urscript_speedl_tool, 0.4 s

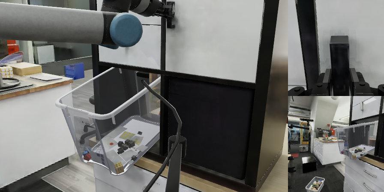R 79 10 1026, 59 26 77, 80 -5 -60, 19. Camera 570, 0 28 96, 100 0 0

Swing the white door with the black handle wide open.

speedl(in_tool([-0.001, 0.001, -0.007, 0.01, 0.01, -0.02]), a=5)
rq_move(213)
